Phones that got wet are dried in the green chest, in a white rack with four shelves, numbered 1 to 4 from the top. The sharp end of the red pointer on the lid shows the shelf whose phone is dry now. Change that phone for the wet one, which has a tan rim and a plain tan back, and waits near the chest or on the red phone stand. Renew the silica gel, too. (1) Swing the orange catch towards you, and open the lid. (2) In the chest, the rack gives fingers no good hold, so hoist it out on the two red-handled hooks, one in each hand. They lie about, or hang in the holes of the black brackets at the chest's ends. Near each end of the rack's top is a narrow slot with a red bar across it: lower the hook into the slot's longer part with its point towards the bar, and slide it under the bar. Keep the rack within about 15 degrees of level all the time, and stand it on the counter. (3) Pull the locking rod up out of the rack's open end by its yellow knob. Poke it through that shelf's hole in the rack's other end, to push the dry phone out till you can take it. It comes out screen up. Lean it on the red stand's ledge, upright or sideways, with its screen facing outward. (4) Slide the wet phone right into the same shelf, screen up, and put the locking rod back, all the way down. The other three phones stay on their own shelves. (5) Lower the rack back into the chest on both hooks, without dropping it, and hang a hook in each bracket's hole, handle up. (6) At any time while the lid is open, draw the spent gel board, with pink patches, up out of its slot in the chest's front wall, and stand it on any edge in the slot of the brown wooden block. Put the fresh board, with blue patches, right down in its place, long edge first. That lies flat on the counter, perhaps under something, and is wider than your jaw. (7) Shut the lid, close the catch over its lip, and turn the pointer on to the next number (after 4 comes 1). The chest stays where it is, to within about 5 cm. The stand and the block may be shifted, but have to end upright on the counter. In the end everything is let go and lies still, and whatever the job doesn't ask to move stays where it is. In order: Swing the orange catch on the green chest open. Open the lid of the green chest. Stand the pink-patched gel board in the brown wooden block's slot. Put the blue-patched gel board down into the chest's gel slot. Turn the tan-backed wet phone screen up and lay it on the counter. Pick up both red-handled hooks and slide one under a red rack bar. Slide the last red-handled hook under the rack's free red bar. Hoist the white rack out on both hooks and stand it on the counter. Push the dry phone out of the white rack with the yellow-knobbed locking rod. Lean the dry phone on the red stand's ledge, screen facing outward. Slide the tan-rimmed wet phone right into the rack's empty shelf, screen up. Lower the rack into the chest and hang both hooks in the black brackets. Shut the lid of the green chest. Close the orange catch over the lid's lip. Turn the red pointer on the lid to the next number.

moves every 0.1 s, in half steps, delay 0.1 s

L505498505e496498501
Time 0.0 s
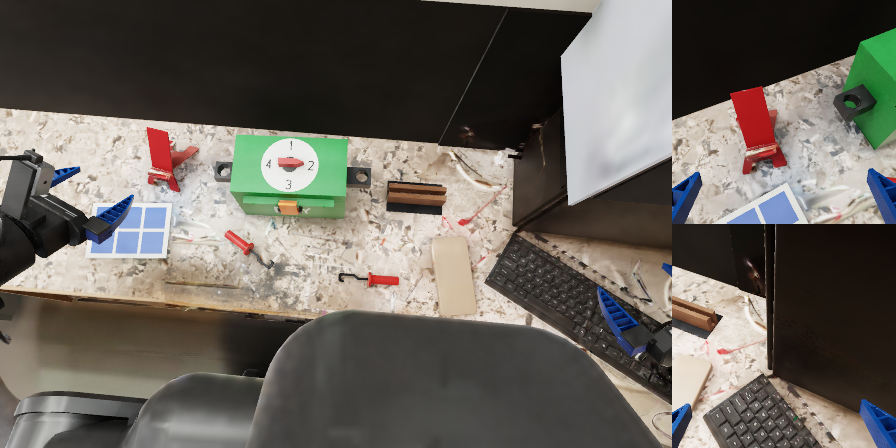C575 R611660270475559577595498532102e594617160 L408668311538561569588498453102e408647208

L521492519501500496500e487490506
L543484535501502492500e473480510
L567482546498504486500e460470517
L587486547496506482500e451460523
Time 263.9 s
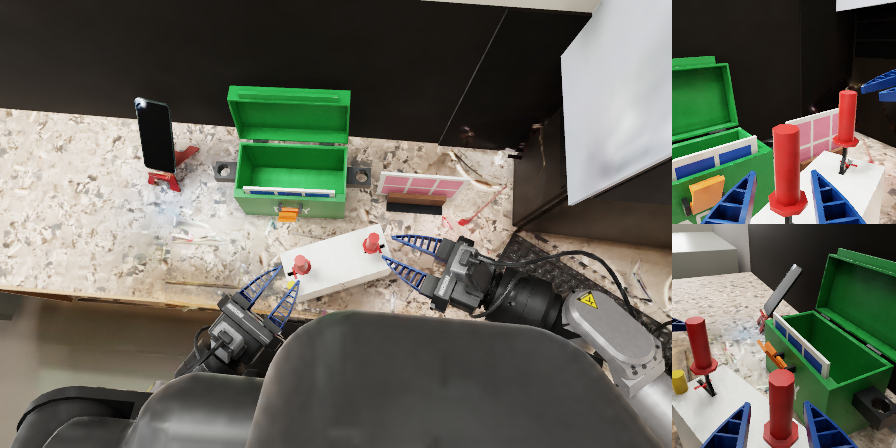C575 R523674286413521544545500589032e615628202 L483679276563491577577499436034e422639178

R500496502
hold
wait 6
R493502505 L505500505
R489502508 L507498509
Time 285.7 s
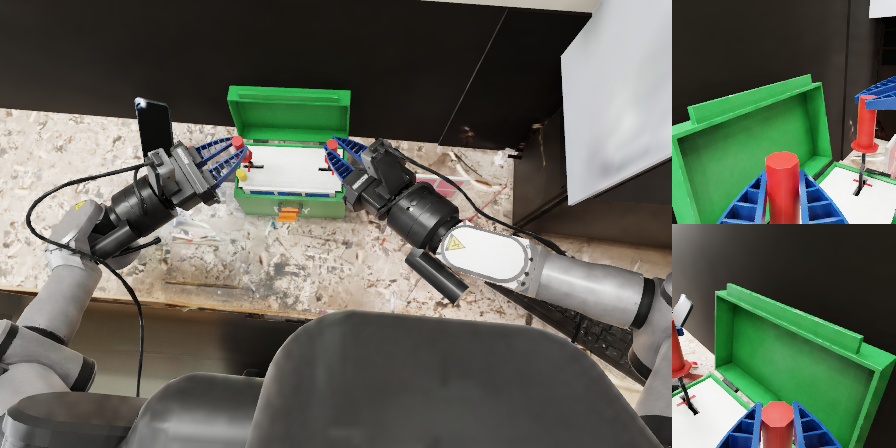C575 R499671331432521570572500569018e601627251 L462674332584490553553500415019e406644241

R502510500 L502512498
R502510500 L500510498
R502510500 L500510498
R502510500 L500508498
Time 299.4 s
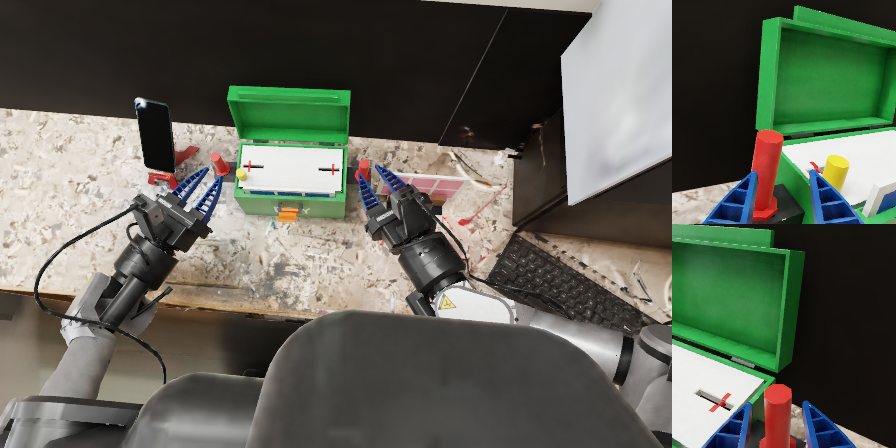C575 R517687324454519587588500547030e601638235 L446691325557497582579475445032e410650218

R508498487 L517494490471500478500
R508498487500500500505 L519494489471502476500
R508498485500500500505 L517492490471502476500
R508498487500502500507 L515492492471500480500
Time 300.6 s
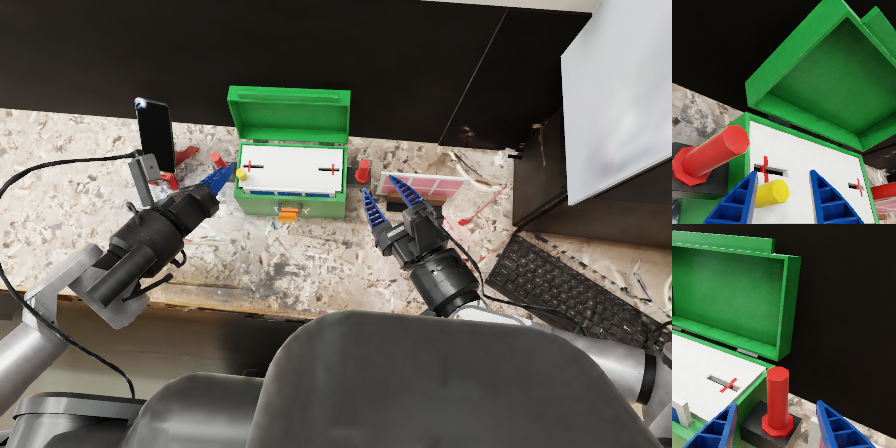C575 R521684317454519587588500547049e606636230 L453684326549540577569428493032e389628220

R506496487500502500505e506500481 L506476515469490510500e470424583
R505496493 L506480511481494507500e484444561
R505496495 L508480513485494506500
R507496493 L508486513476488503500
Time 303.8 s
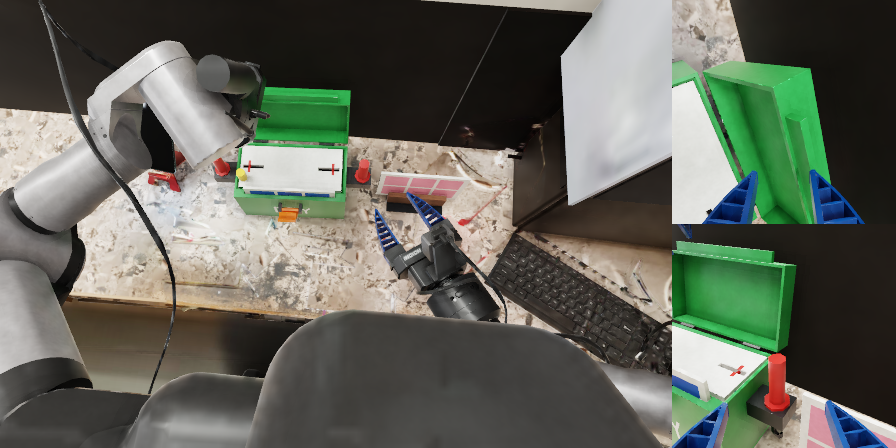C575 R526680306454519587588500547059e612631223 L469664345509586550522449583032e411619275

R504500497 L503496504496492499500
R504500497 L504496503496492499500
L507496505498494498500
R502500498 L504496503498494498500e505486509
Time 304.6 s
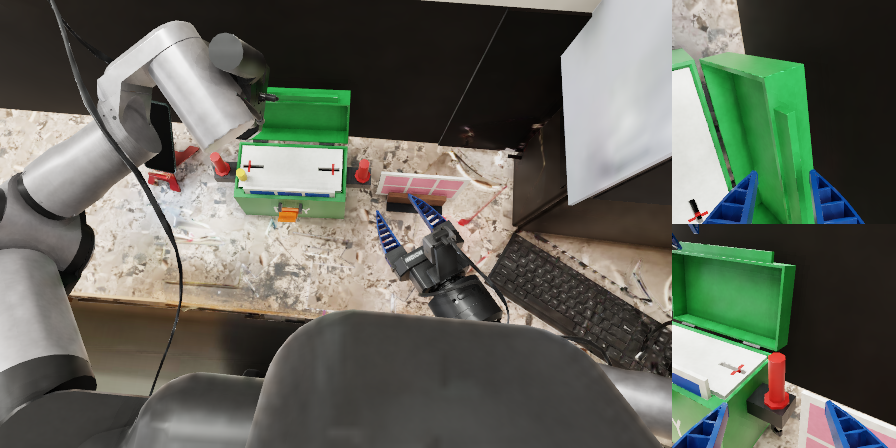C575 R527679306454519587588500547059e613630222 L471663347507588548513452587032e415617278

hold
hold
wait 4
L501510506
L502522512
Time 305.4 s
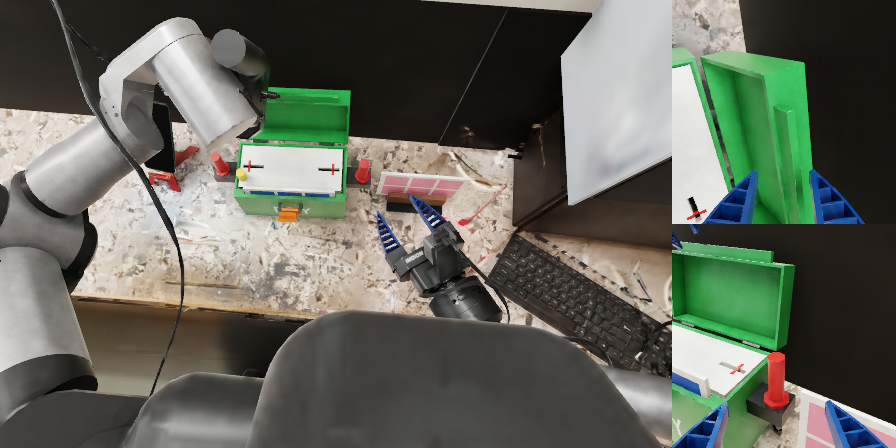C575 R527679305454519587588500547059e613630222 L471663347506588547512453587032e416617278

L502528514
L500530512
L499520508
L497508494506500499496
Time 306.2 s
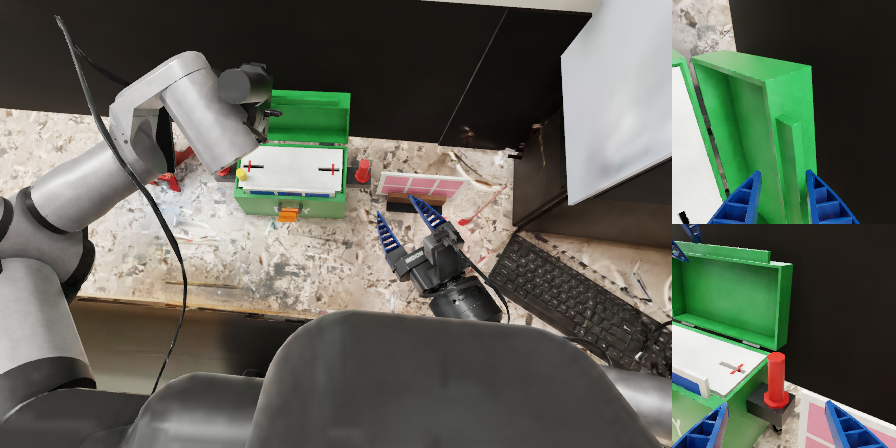C575 R527679305454519587588500547059e613630222 L472667347508583555511444582027e413621274

L496506472516500500500
L496508470518500498500
L497510476510502499500
L495510476510502501500
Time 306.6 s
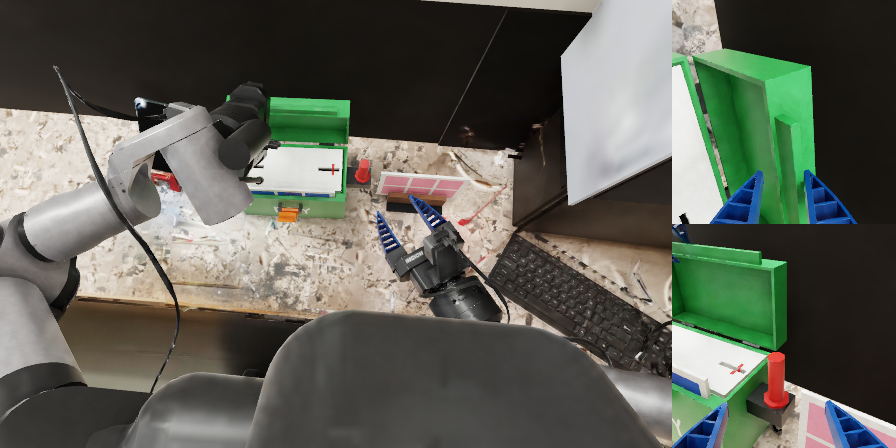C575 R527679305454519587588500547059e613630222 L472667343509575565510434574025e408624268

L496508472516500500500
L497510476510500499500
L497512476508500499500
L495510474514500498500
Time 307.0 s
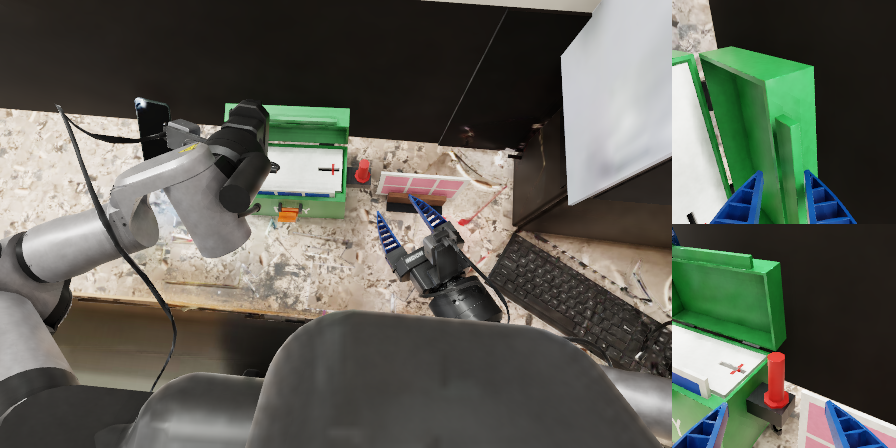C575 R527679305454519587588500547059e613630222 L472667339510569572509427568025e405627263

L496514468516502498500
L496514466516502498500
L497512476508500501500
L497514476502500502495
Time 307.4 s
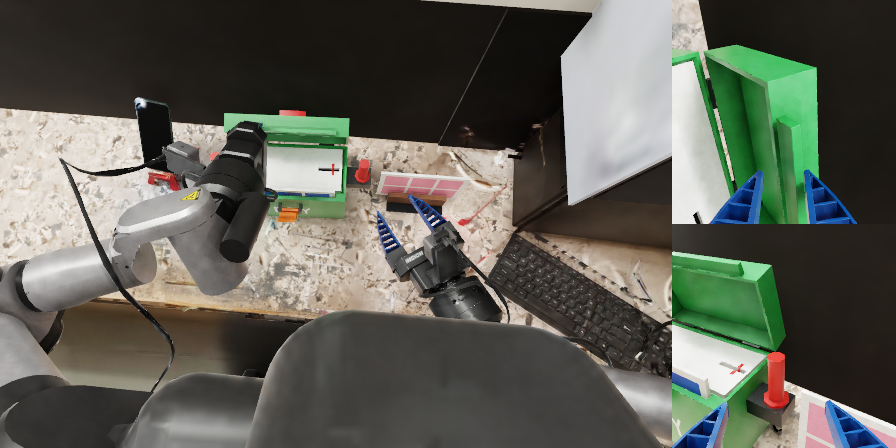C575 R527679305454519587588500547059e613630222 L471668334511560579508420559025e402631257

L497512476504500499495
L498516470
L498518468502500500500
L497512478
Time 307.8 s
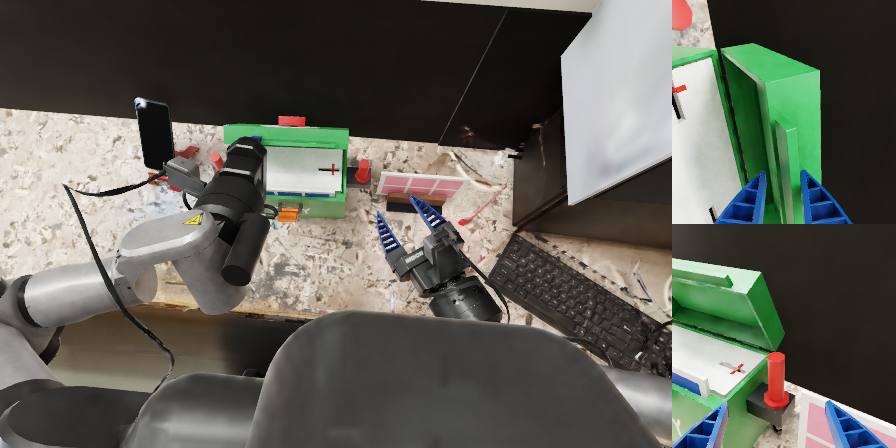C575 R527679305454519587588500547059e613630222 L471670329511557581508418557021e401633253

L497512480
L497514478
L498518472
L498520472
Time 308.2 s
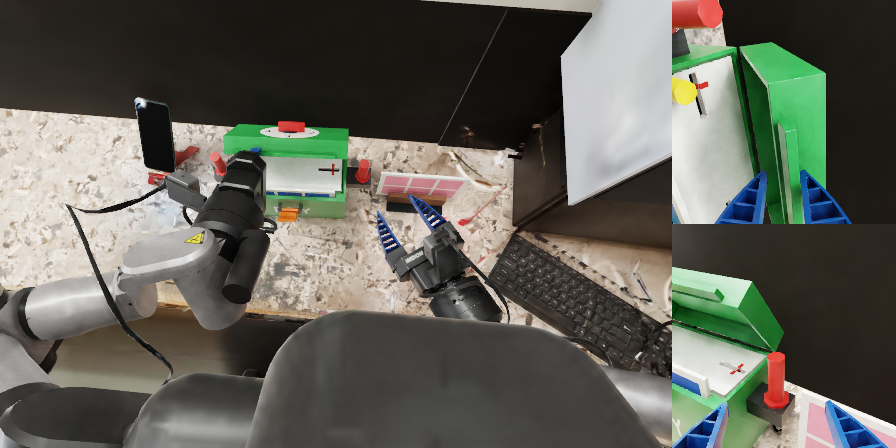C575 R527679305454519587588500547059e613630222 L470673325511557581508418557021e400634250

L499512480
L500514482500500500495
L500518482500500500495
L499524476
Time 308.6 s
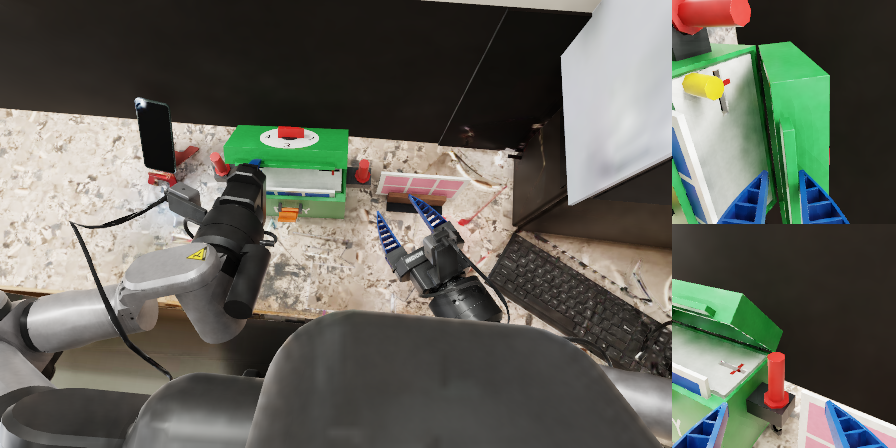C575 R527679305454519587588500547059e613630222 L470676321511557581508418556018e400635247

L499524476
L500516484
L500518488502502500500
L498520488
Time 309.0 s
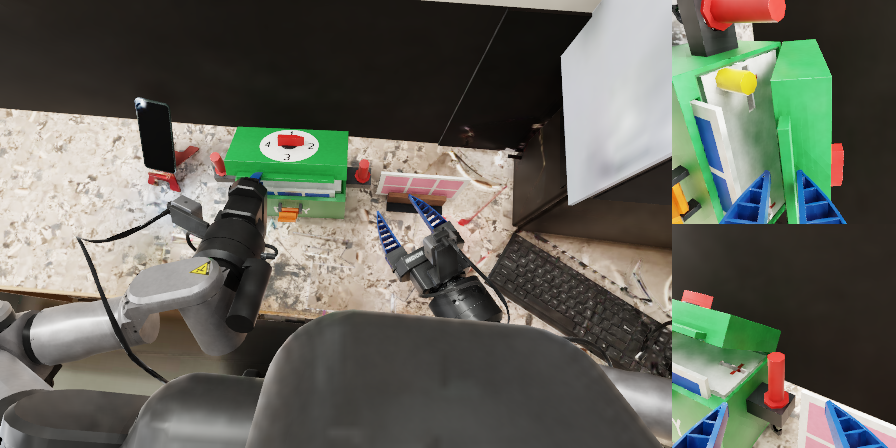C575 R527679305454519587588500547059e613630222 L470679318511557581508418556016e399637243

L495530480502500500500
L498528482504500499500
L500530484504500499500
L500530486506500499500
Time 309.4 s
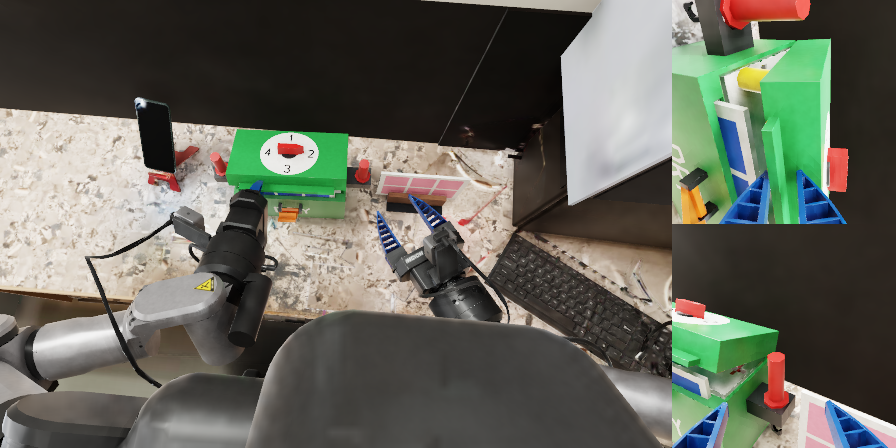C575 R527679305454519587588500547059e613630222 L470684315511554583507416554016e399638239

L498530486
L498532486504500499500
L499520492
L499522492504500501500
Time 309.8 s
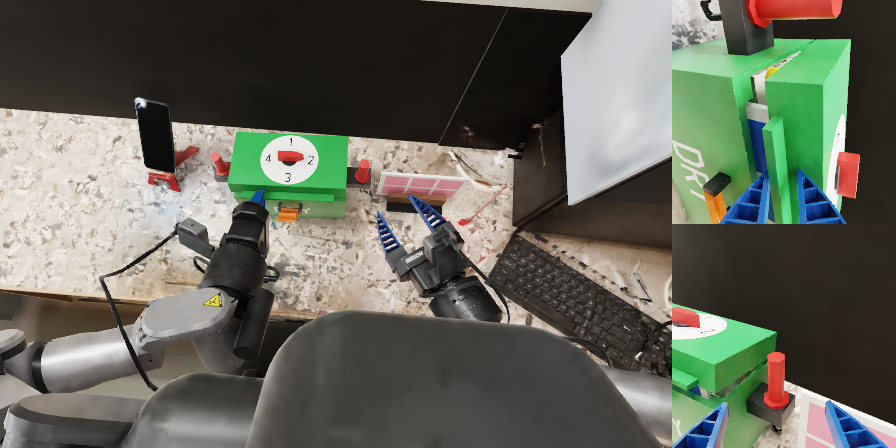C575 R527679305454519587588500547059e613630222 L470689313512551585507414551016e400641235

L501522496506500499500
L501530494506500499500
L499530494506500499500
L500516482502502500505
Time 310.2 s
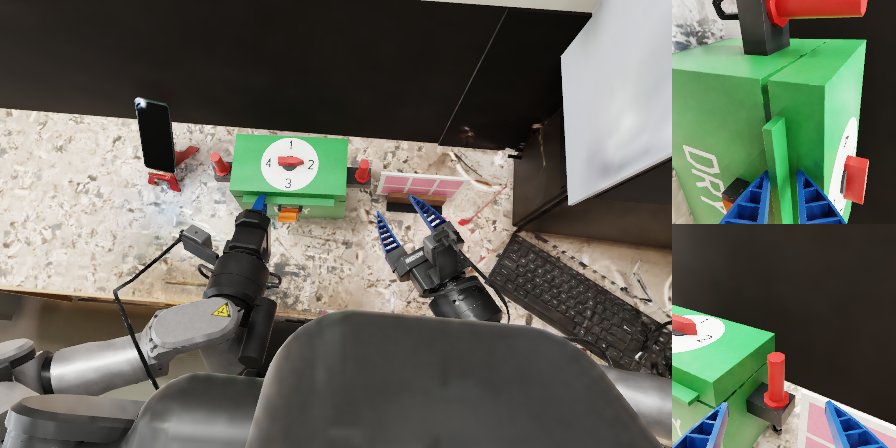C575 R527679305454519587588500547059e613630222 L470694313512547587506412547016e401642232

L500502472498502502505
L502494469496500501500
L502494469
L501496480
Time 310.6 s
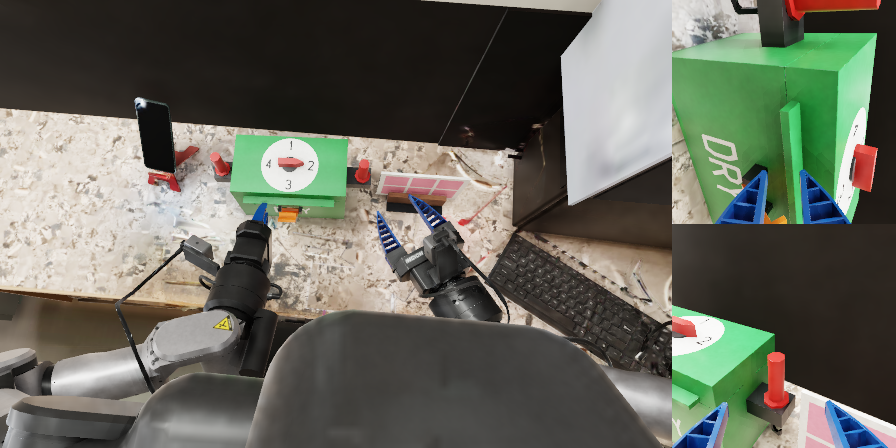C575 R527679305454519587588500547059e613630222 L470694308512548587506412548020e401643230

L506490481492500503515
L514480480488500504515
L521480487492502499524
L519488493496502499516
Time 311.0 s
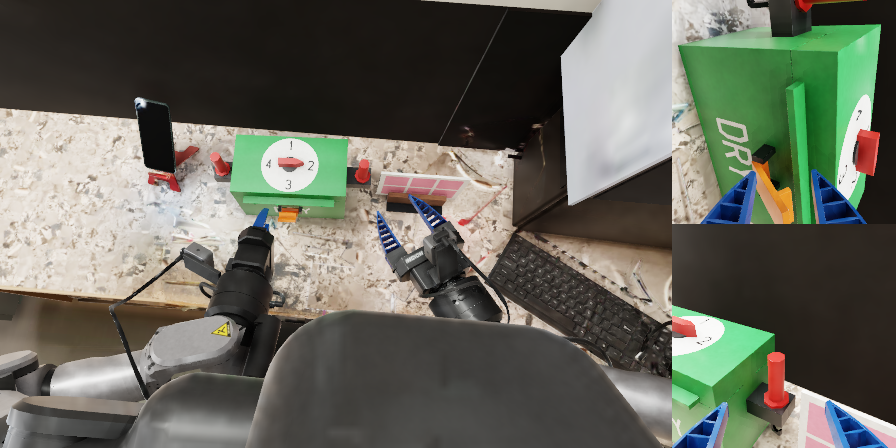C575 R527679305454519587588500547059e613630222 L472692304511553584507415552037e401643229

L514494496498500500509
L514494496
L512494496
L512494496498500500500
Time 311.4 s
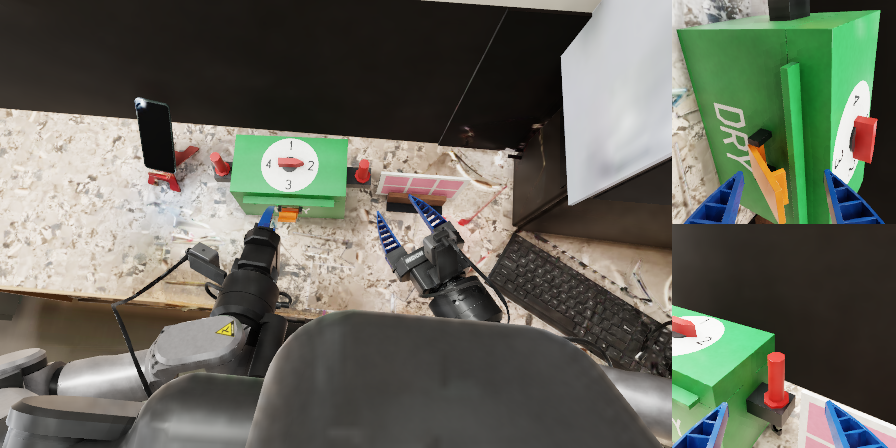C575 R527679305454519587588500547059e613630222 L474691303511554583507416554050e403645230

L512496498
L510496499
L508496497
L510496497498500500500
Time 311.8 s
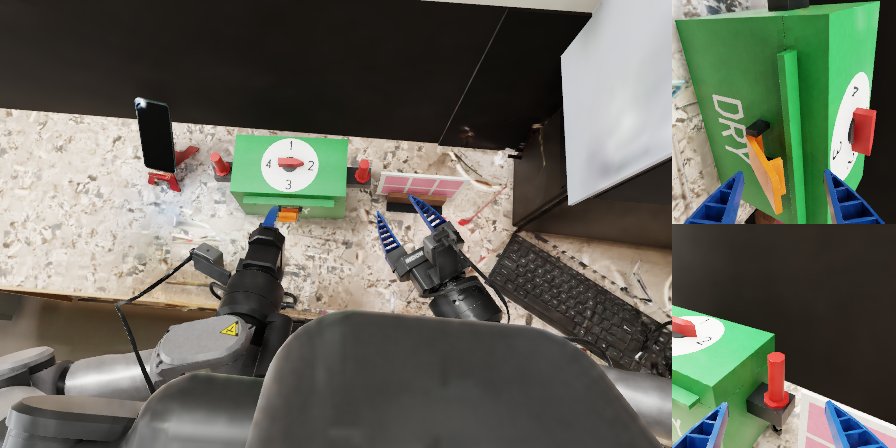C575 R527679305454519587588500547059e613630222 L476691302511555583507417555050e405646230

L510494499
L510494499
L510496497498502500500
L510496497
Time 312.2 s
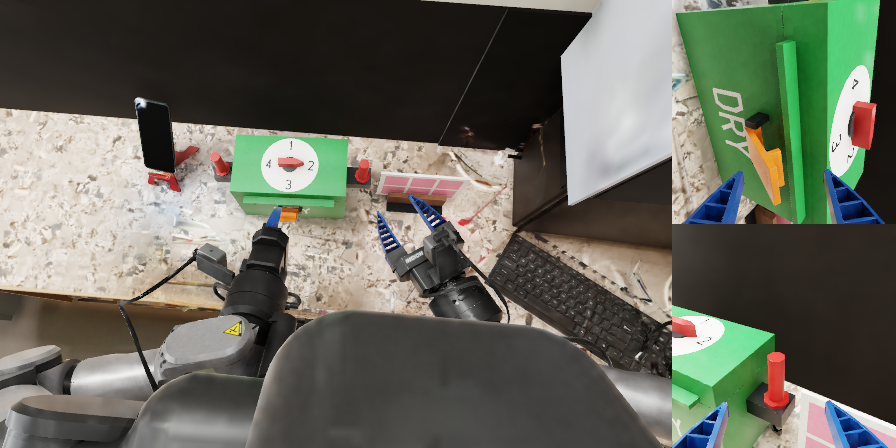C575 R527679305454519587588500547059e613630222 L478690302511556582508417556050e406647230

L510494499
L508496499
L506498499
hold
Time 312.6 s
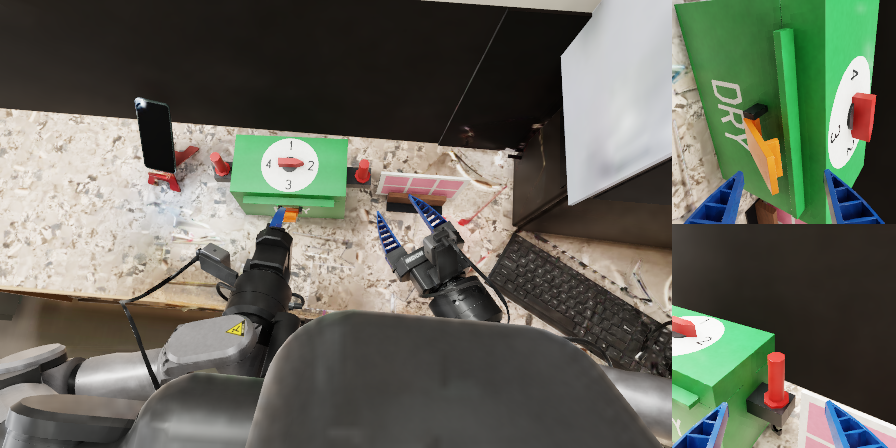C575 R527679305454519587588500547059e613630222 L479689302511557582508418556050e407648231

hold
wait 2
L502496512498500500500
L501494522
L502490528
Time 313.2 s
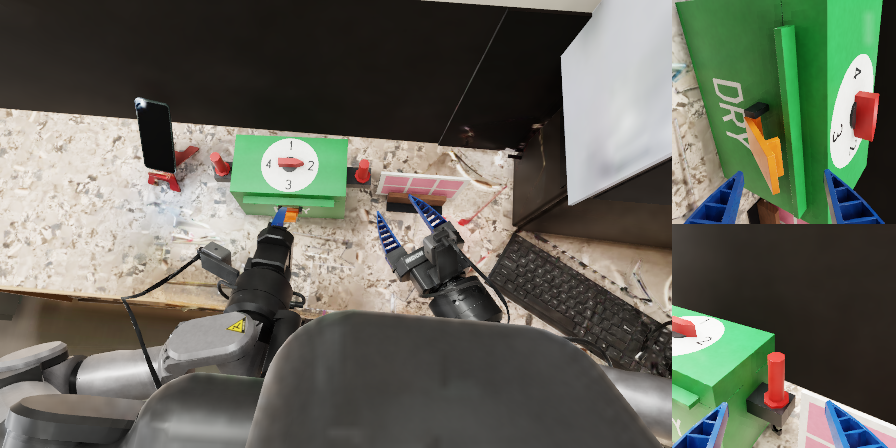C575 R527679305454519587588500547059e613630222 L480690303511558581508418557050e408648232

L501492526
L501494524
L500494518
L500494518
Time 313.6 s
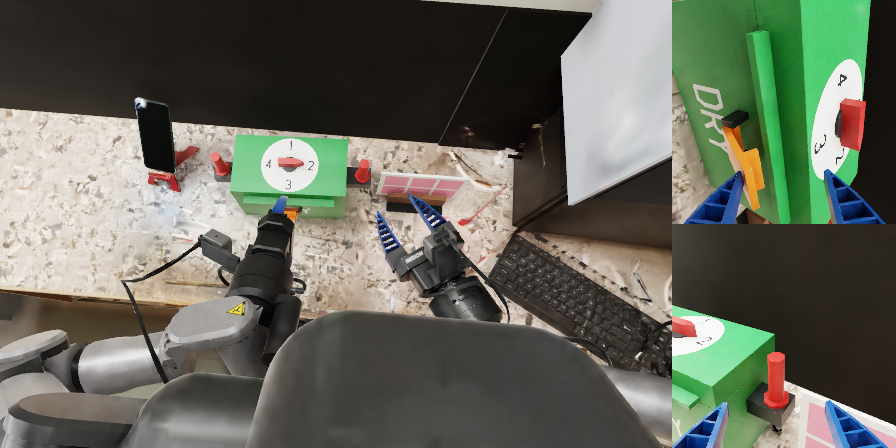C575 R527679305454519587588500547059e613630222 L480688307511558581508418557050e408648235

L502494518
L500494518
L499496510
L499496510
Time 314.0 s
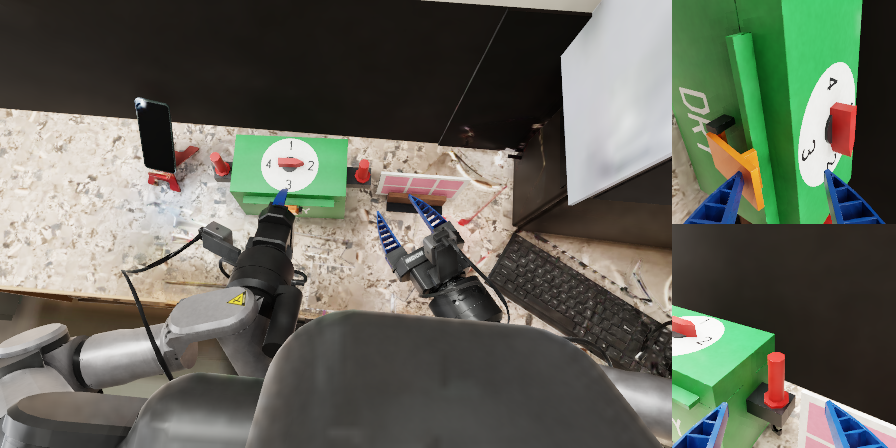C575 R527679305454519587588500547059e613630222 L480688310511558581508418557050e409648237

L500496512
L500496514
L500496512
L499496510
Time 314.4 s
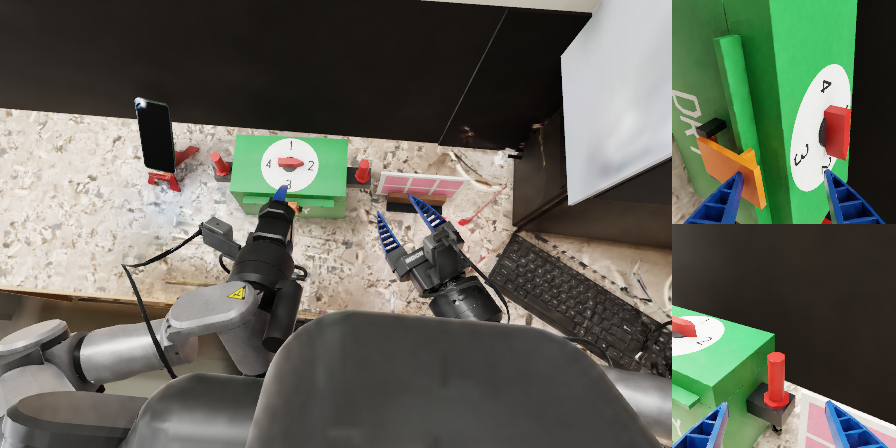C575 R527679305454519587588500547059e613630222 L480687312511558581508418557050e409647239

L499496506
L501498504
L500496500
L499496496
L499494494
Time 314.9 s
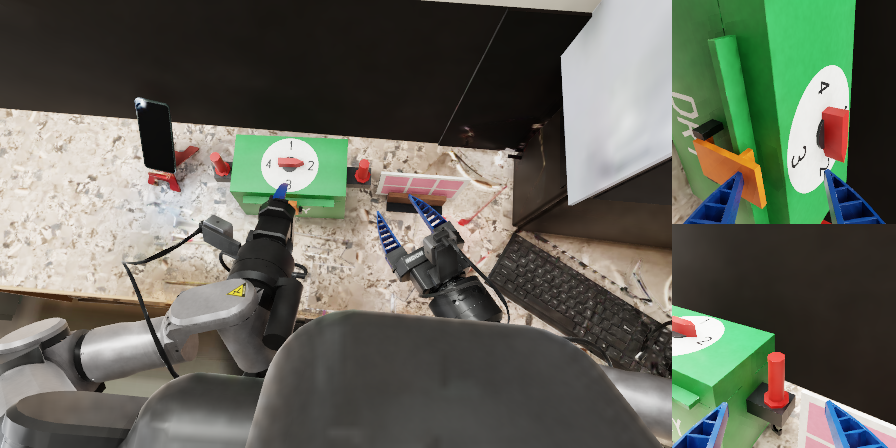C575 R527679305454519587588500547059e613630222 L480687312511558581508418557050e409647239

L499496492
L499498490
L496498488
L497498490
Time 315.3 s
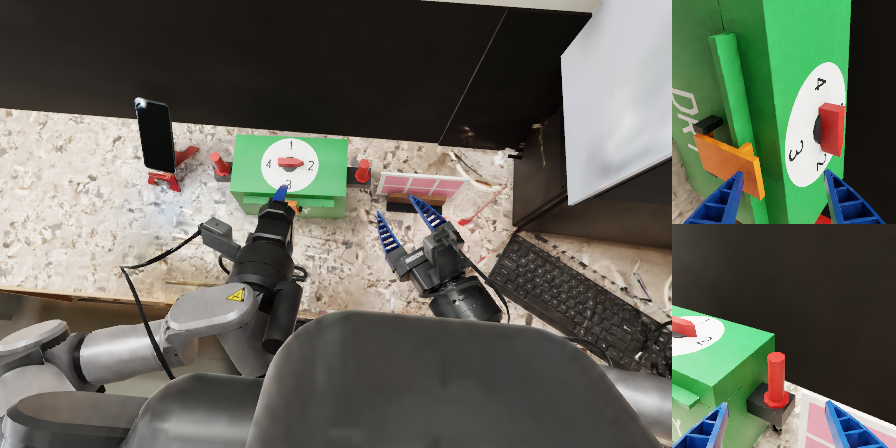C575 R527679305454519587588500547059e613630222 L480686311512557581508418557050e409647238

L497498490
L497498492
L497500494
hold
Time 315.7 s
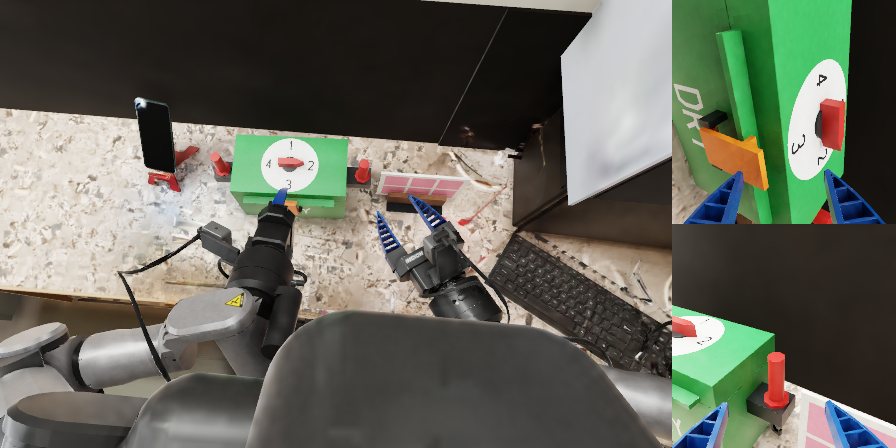C575 R527679305454519587588500547059e613630222 L480685309512557581508418557050e409647238

hold
hold
L496470503494506501460
L499440506490514499460
L500446518488524498463
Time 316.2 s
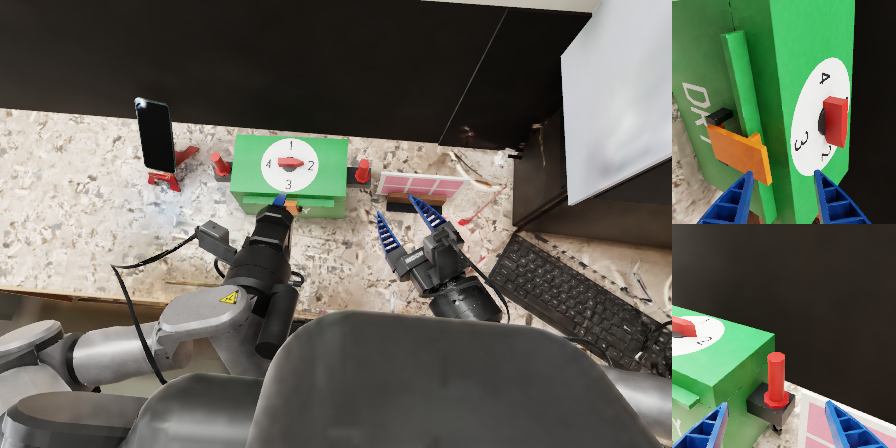C575 R527679305454519587588500547059e613630222 L480683308514561578510421560028e406645239

L496480519484530500483
L491494521480530503500
L493496523478528505500
L492494529477520511500
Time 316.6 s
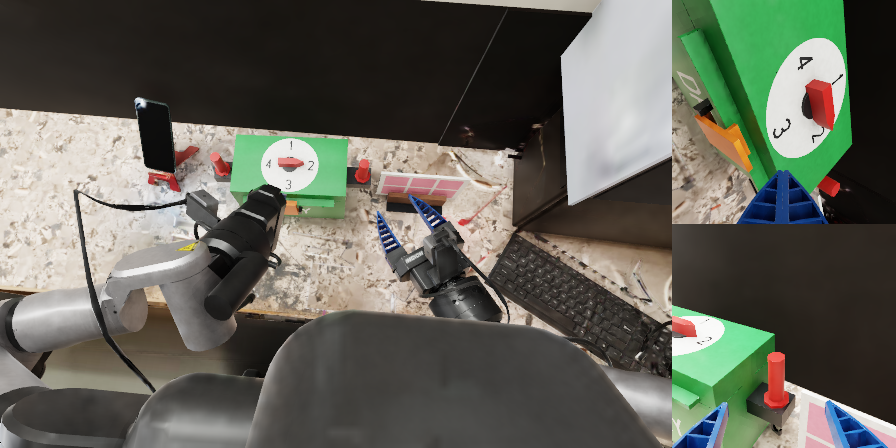C575 R527679305454519587588500547059e613630222 L480680310529572563524430568000e397631248

L492496529478514513500
L497492523487508508500
L495494521487498510500
L496500517483494512500
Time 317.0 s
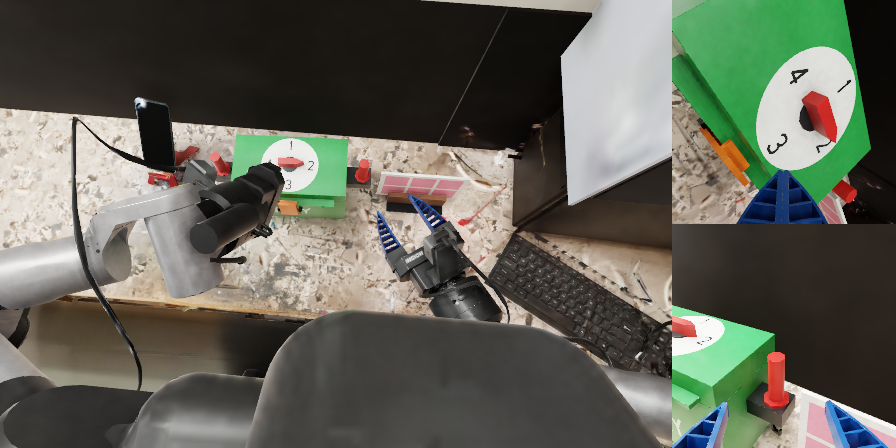C575 R527679305454519587588500547059e613630222 L478680314528582549535443575000e397622258

L503496520485496510500
L502498514489498508500
L502498512491492507500
L501500510491486505500
